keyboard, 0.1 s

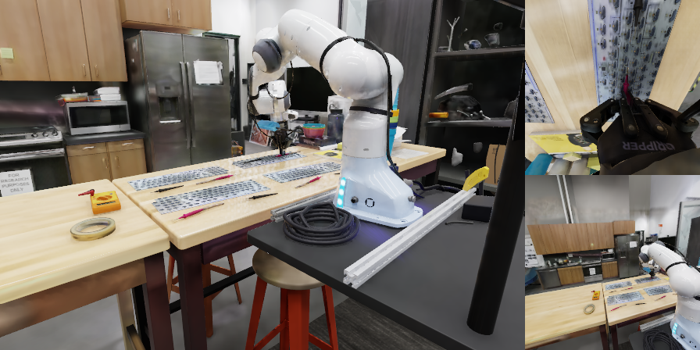R 96 338 1485, 10 99 8, -60 -1 80, 10. Camera 358, 0 29 96, 100 1 0

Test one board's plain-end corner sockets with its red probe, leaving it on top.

> z17
